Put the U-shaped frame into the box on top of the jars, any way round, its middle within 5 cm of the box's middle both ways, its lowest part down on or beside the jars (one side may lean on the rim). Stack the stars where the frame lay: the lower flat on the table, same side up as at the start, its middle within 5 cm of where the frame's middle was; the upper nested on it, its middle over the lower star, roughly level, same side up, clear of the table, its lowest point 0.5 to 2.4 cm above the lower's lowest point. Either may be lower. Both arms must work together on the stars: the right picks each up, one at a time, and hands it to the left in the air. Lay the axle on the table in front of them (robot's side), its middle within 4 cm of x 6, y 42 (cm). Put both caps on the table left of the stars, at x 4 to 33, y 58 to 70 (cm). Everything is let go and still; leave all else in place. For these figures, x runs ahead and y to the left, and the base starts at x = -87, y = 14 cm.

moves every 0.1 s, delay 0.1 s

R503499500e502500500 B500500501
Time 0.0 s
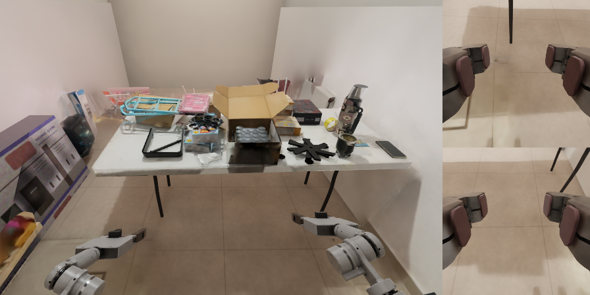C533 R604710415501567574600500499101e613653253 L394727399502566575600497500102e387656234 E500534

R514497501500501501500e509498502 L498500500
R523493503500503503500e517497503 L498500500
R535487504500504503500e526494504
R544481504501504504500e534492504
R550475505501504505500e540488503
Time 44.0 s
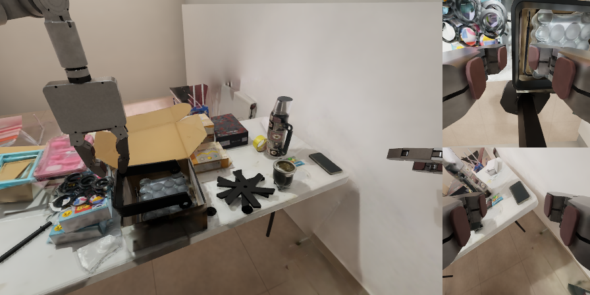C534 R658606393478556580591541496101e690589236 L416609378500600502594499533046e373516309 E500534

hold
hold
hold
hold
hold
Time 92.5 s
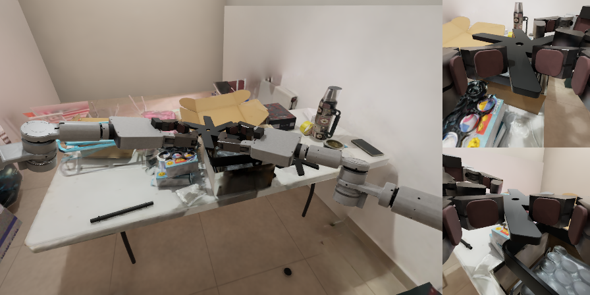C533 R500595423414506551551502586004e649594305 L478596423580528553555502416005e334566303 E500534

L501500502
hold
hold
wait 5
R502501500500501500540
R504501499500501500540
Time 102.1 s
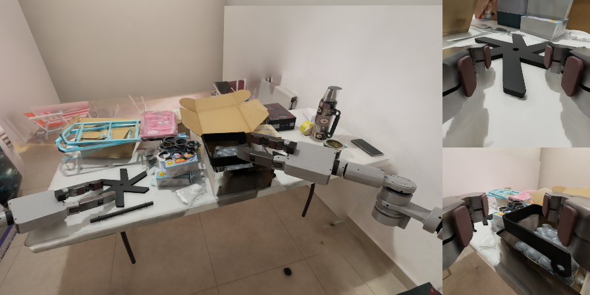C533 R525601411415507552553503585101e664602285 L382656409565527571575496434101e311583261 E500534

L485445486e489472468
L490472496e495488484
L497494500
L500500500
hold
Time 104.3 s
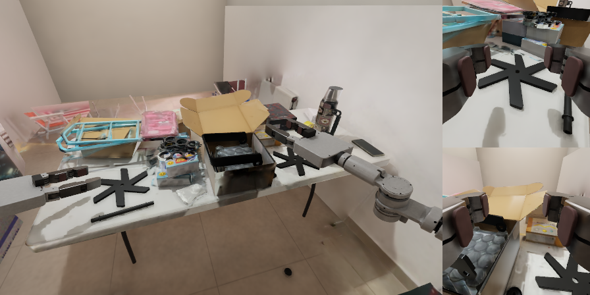C533 R565605449456507590590503543101e663605284 L376636405564526573576497435101e307573251 E500534

R570590502499521499500e490534476
R565583487501519500500e490534472
R553571476502516500500e490530471
R535552473502511499500e491523476
R520532481501506500500e495514484
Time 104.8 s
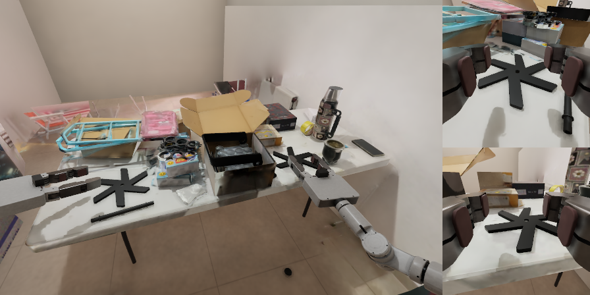C533 R598645445489506599599502510101e658620272 L377636406564526573576497435101e307573251 E500534

R506514492e498506494
R501503498
hold
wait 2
R500503504e497501504
R500512514e490502512
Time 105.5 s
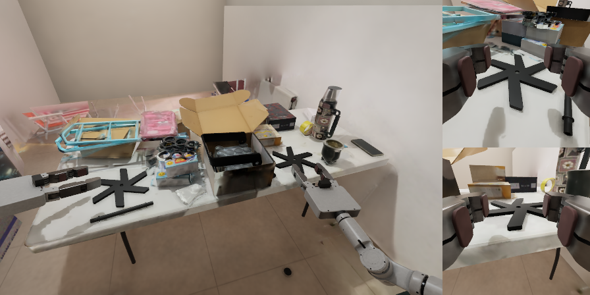C533 R602651442493505600600503507101e656624269 L376636405564526573576497435101e307573251 E500534

R500521524e483504520
R499524527e479504524
R502523525e480502522
R502515517e486501515
R499505507e494500506
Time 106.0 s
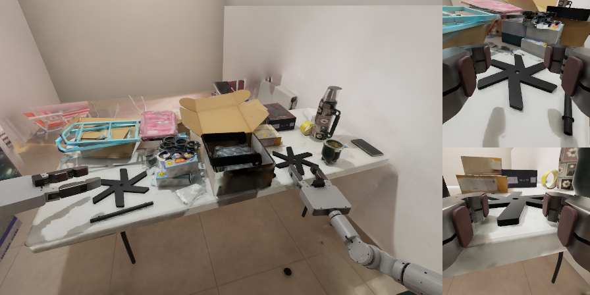C533 R603661453493505600600503506101e649625277 L376636405564526573576497435101e307573251 E500534

hold
hold
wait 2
R500500500500500500460
R500500500500500500460
R500500501500500500460
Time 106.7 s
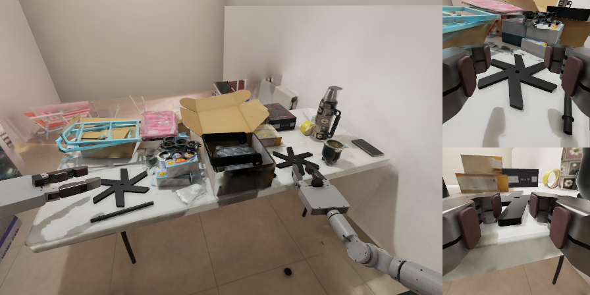C533 R602662454493505600600503507057e647625279 L376636405564526573576497435101e307573251 E500534

R500500501500500500460
R500500504500500500476
R499500507500500500495
R499499506
R499499505
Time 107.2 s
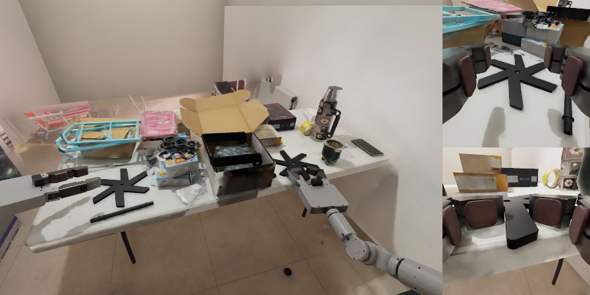C533 R602662456493505600600503506004e647625280 L376636405564526573576497435101e307573251 E500534

R500499506
R500499507
R499499506
R499497507
R499494509
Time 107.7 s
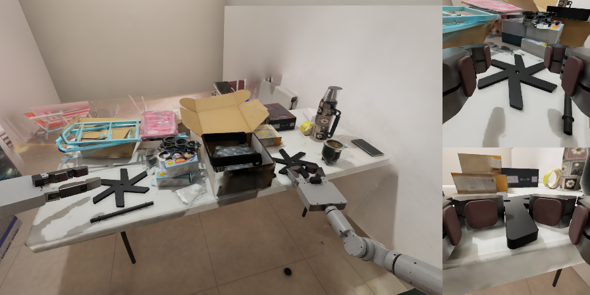C533 R602661459493505600600503506004e645624283 L376636405564526573576497435101e307573251 E500534

R500490505
R500488501
R501493501
R501498501
hold
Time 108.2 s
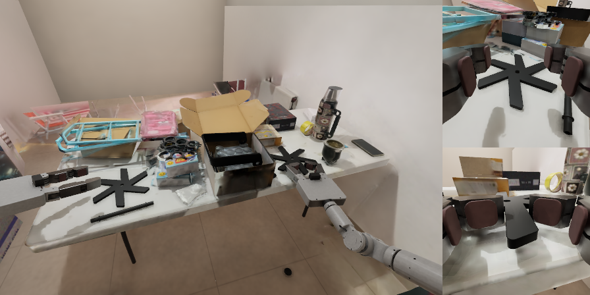C533 R601658461493505600600502507004e645623284 L376636405564526573576497435101e307573251 E500534

hold
R500498499e501500499
R500492497e503501497
R499484495501501500497e505501494
R500477492e507502491
R498473489500501501496e509502488
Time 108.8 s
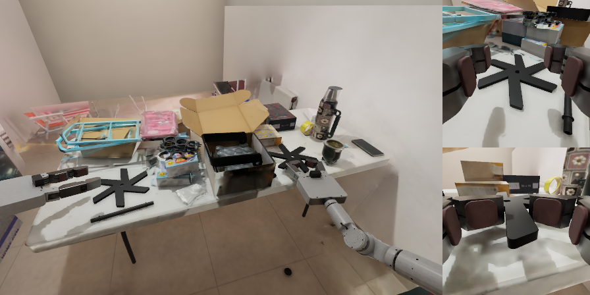C533 R600653460493504600600502506004e647623282 L376636405564526573576497435101e307573251 E500534

R499470488e510502487
R498470487e510501486
R499469486e510501486
R498471485e510501487
R498475487500499500496e509500488
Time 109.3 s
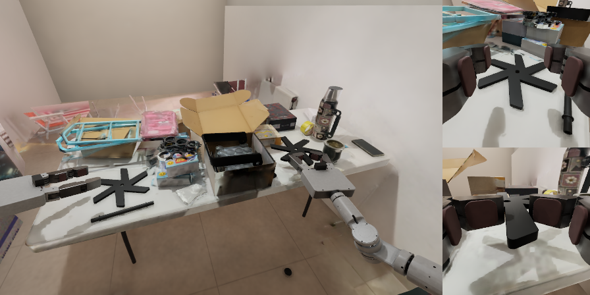C533 R599637453494504600600502506004e652624275 L376636405564526573576497435101e307573251 E500534

R497480490e507500491
R499488494500499500496e504500494
R499496497e502500497
hold
hold
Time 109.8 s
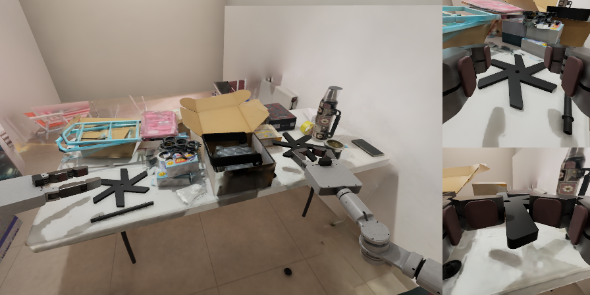C533 R599629449493504600600502507004e654624272 L376636405564526573576497435101e307573251 E500534

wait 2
R497497501e499500501
R490490504501498500496e497501503
R480480508503495501496e494502505
R473472510504493501496e490504508
R466464511504492501496e487505510
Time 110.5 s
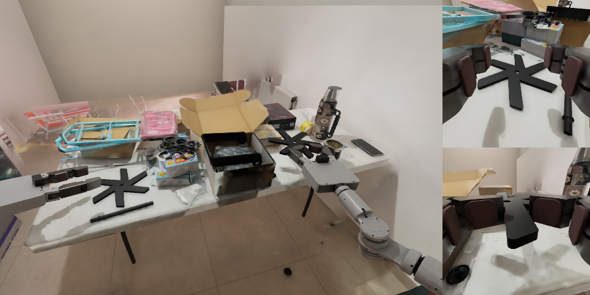C533 R593624451488502599599502512004e652625273 L376636405564526573576497435101e307573251 E500534

R461459511505491501496e483505513
R456456510505489501496e481505515
R455457508505488500496e478505516
R452458505505488500496e475505517
R454462503504488499496e473504518
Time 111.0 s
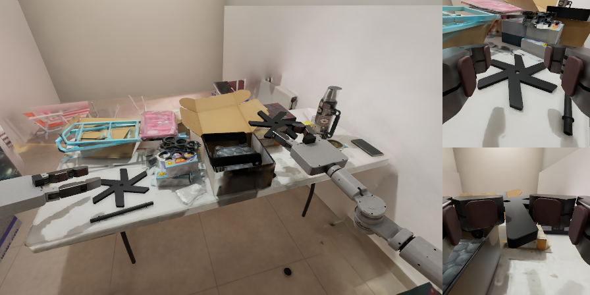C533 R569603456468493594595501532004e643628280 L376636405564526573576497435101e307573251 E500534

R452467500503487499496e471503519
R452474496501487499496e470502519
R452481493500487499496e469501518
R452488490500486498496e469500517
R452493486498486499496e468499516
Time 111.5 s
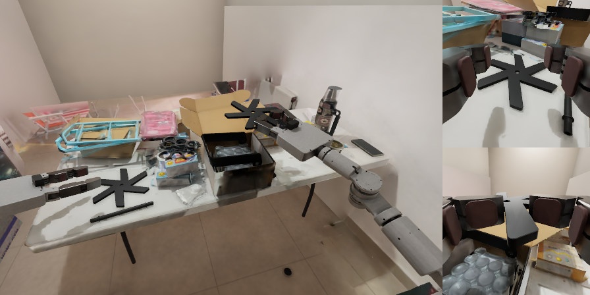C533 R543590454445492583583496555004e627629290 L376636405564526573576497435101e307573251 E500534

R451499482497486499496e469498515
R452503479497486499496e470497513
R456506477496487499496e471497511
R458507475496488500496e474497510
R462506475496488500496e477496508
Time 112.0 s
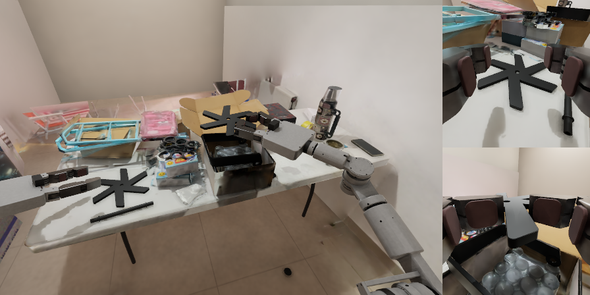C533 R517592443425499566566498575004e612628297 L376636405564526573576497435101e307573251 E500534

R467507476496489500496e479496508
R473505479497492500496e483497505
R481504485498494500496e488498503
R489502491499496500496e493498503
R496500498e498499501
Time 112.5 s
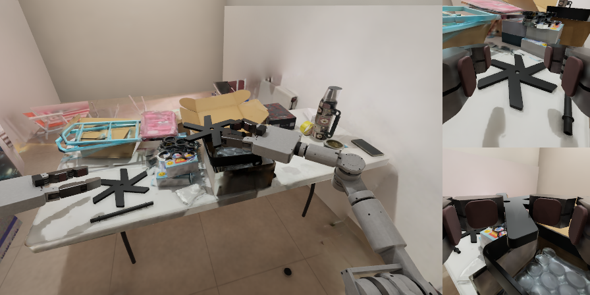C533 R503596432415503553553502585004e603627300 L376636405564526573576497435101e307573251 E500534

hold
hold
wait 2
L512496503499501500500e500500503
L544486510498503499500e503500516
L582471517497507497500e506498532
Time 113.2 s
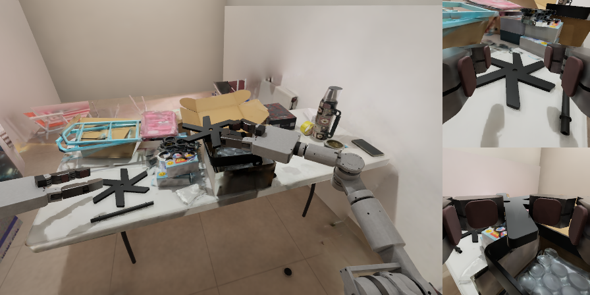C533 R502596432415503552552502585004e602626301 L381637406564528572575495434101e308572254 E500534

L609455517498510498500e510492546
L622440513500511501500e514482552
L621432504501510503500e518472553
L610428494504508504500e520464547
L591433488506506505500e519462538
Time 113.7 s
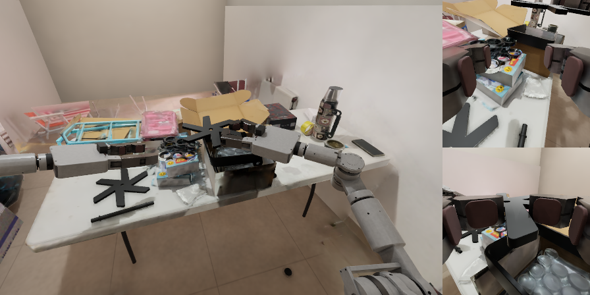C533 R503596432415503552553502585004e602626300 L439609412575529560564493423101e314565276 E500534

L567447486506504504500e517466527
L540468488505503502500e511477515
L515486494e504491505
L503498499
hold
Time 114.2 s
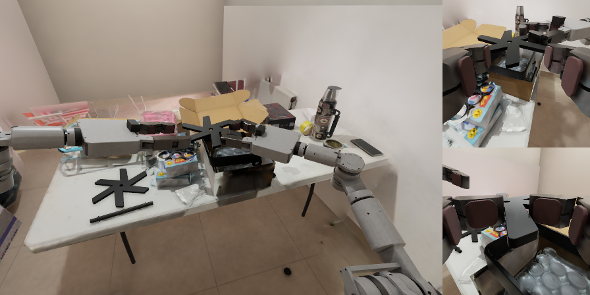C533 R503596432415503552552502585004e602626301 L465589407577528557559502419101e321552287 E500534

hold
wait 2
L510506513500500501500e510501514
L533518535e529514540
L541520536501501499500e534523543
L523510516e518514521
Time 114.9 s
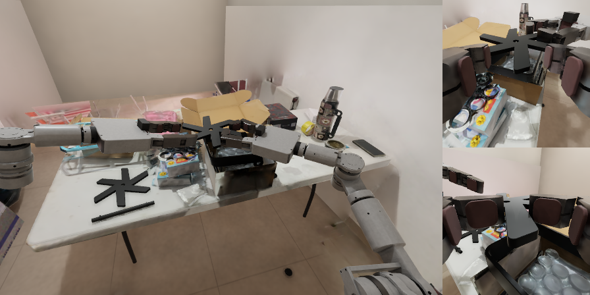C533 R503596432415503552553502585004e602626300 L472594417576529558560503420101e326554295 E500534

L507505501
hold
hold
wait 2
L500501500500500500460
L500500501500500500460
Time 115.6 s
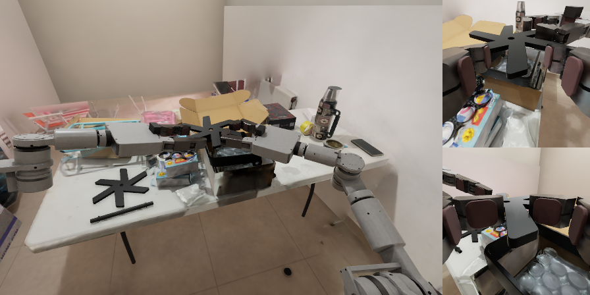C533 R503596432415503552552502585004e602626301 L477597418578528556558502419081e331558300 E500534

L501500501500500500460
L501500500500500500460
L501500500500500500475
L500500501500500501488
R502500501 L501501501500500500493
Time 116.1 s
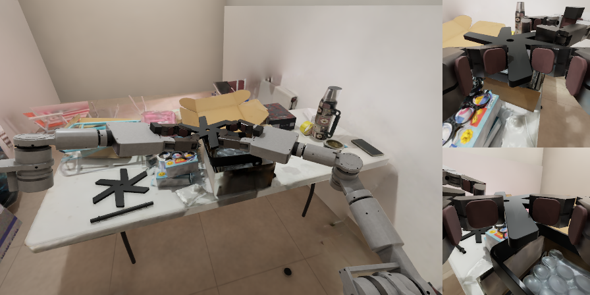C533 R500596430414503550551503586004e602626301 L478597418578528556558502419014e331558301 E500534

R502500501 L502500502500500500493
R502500502 L502500503500500500493
R502500502 L502500502500500500495
R501501501 L502500502499500500495
L502500502500500500495
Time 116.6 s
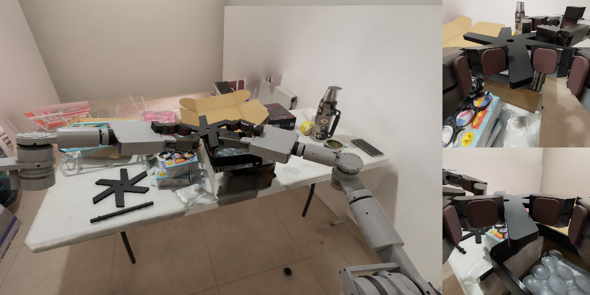C533 R500595430414503551551503586004e602626301 L478596419578528556558503418010e332557301 E500534

R502501501 L502500502
R502500501 L502501502
L502500501
L502500501
L502500502
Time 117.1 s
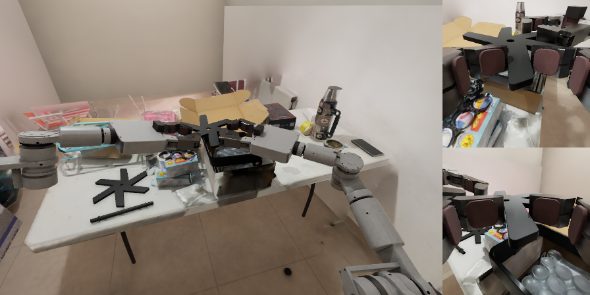C533 R501595430414503551551503586004e602626301 L479596419578528556558503418007e333557302 E500534

L502500502
L502499502
L501500502
hold
hold
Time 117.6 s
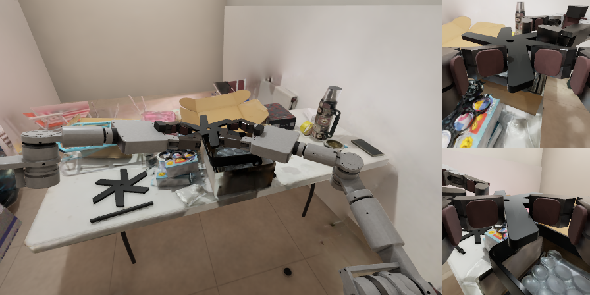C533 R501595430414503551551503586004e602626301 L480596420578528556558503418005e333557303 E500534

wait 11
R503501500500500500540
R504501499500500500540
R504500500500501500540
R502500499500501500540
R503501499500500500540
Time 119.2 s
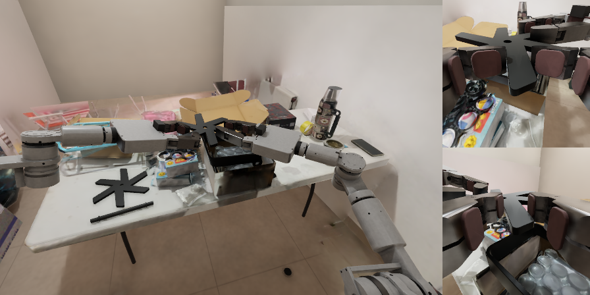C533 R503595431415503552552502585064e602627300 L479596421577529557559503419005e333557303 E500534

R503501499500500500527
R502500499500500500513
R502500498500500500506
R502500498
hold
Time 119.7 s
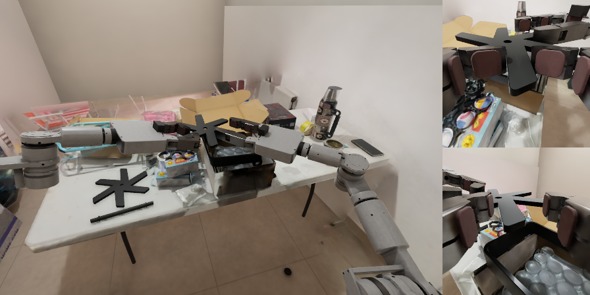C533 R506595431415503553553502585096e604627300 L479597421577529557558503419005e333558303 E500534

R501501499
R502501499e507500500
R502500498e507500500
R502502498
R502500499
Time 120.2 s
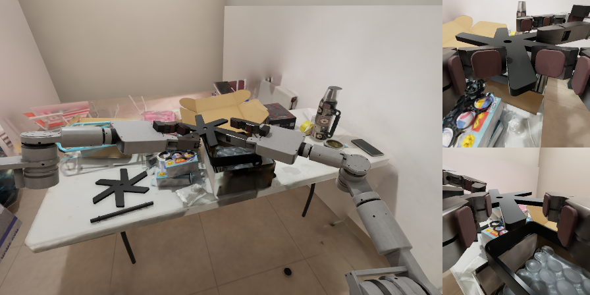C533 R506595430415503553553502585100e605628299 L479597421577529557558503419005e333558303 E500534

R502500499
R503500499
R502500499
hold
hold
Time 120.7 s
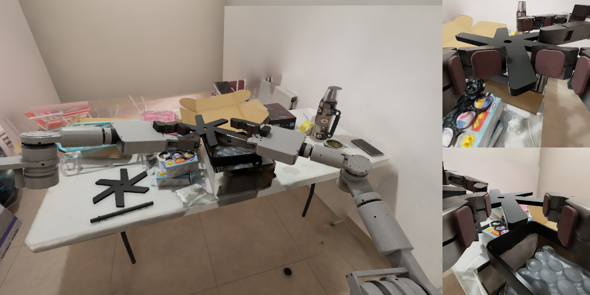C533 R506595429415503553553502585100e607629298 L479597421577529557558503419005e333558303 E500534

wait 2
R521506490e509508491
R558515468e526521472
R564518463e529523467
R533512482e515511483
R508504498
hold
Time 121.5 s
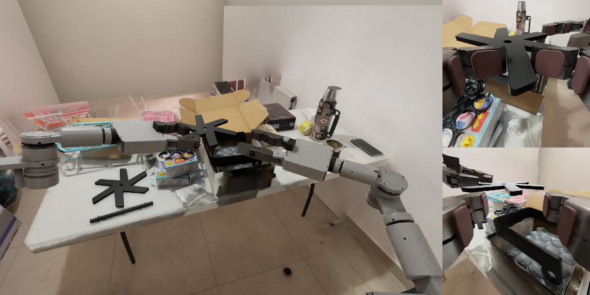C533 R526601418415503553553502585101e615636288 L479597421577529557558503419005e333558302 E500534

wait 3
L495501500499499499496e497503497
L478505501499498497496e488513488
L455510502499497495496e477526474
L431518502498495494496e468533460
L409525500499493494496e464534445
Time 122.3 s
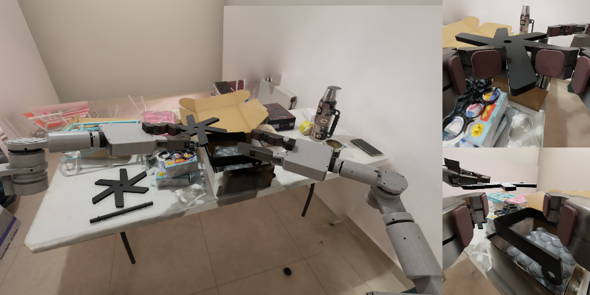C533 R526601418415503553553502585101e615635288 L466598421577525559561498421005e326564294 E500534

L395535492499491496496e464530434
L386537484499490500496e467520426
L386539475499491503496e473509425
L396533470500492505496e480497431
L411530467499493507496e486490440
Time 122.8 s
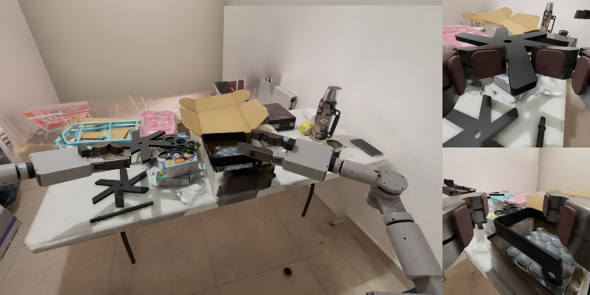C533 R526601418415503553553502585101e615635288 L411615413568524569572497431005e310576261 E500534

L434522471499495506496e492488456
L461511483500498504496e496491475
L485505494e499496492
L497502499
hold
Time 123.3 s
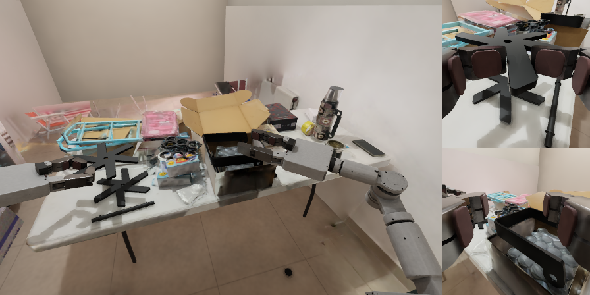C533 R526601418415503553553502585101e615635288 L386623404562529573576502435005e306572244 E500534

hold
hold
hold
L501509503e501504505
L503533510499501500496e504515516
L506559514e508529526
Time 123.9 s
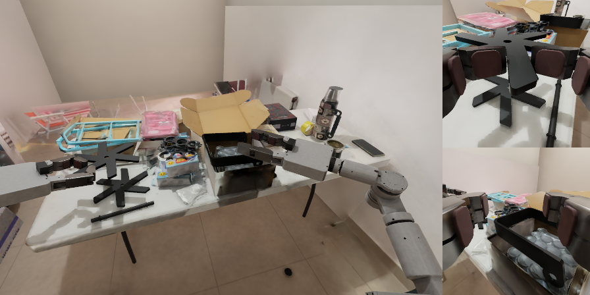C533 R526601418415503553553502585101e615635288 L387624405562528573575503434005e307574245 E500534

L507576513498500499496e512539526
L505574509497499498496e514540520
L506557502497499499496e511529512
L503524499e504511504
L502505499
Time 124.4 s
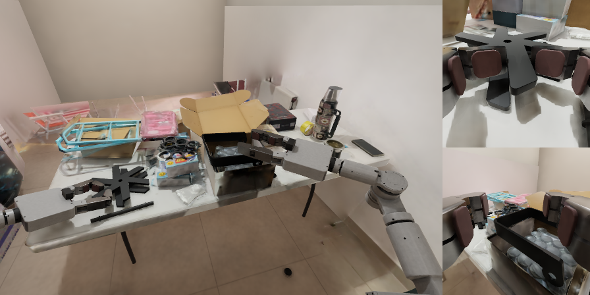C533 R526601418415503553553502585101e615635288 L390657409563531572575500434005e312589255 E500534

hold
hold
hold
hold
L499500499500500500540
L498500498500500500540
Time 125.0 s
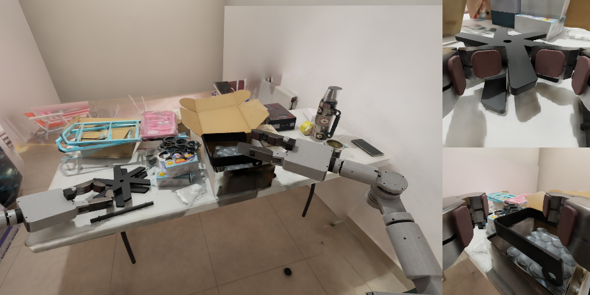C533 R526601418415503553553502585101e615635288 L391657409563530572575499434010e312590256 E500534

L499500498500500500540
L499500498500500500540
L498501498500500500540
L498500498500500500524
L498500498500500500509
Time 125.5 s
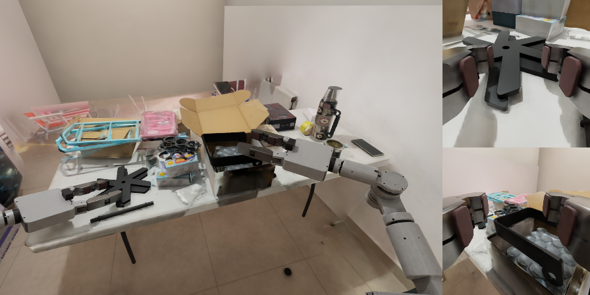C533 R526601418415503553553502585101e615635288 L389657409562530572576500435096e312589255 E500534

L498500498
L499500498
L498500498
hold
hold
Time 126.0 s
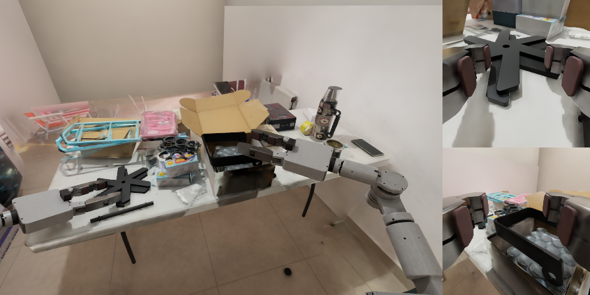C533 R526601418415503553553502585101e615635288 L389657408562530572576500435101e312589254 E500534

hold
hold
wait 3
L497491500e499497498
L487468498501500498500e494488490
L476440494502499497500e490477479
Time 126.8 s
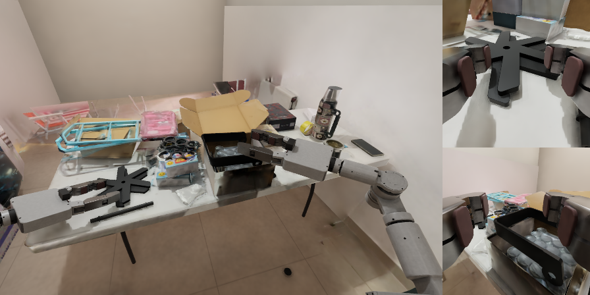C533 R526601418415503553553502585101e615635288 L387654407563530572575499434101e311587252 E500534

L470421487502499497500e488467469
L469412478e489461463
L473413472e492460460
L477423467500500503500e496460461
L483436468499501504500e499464465
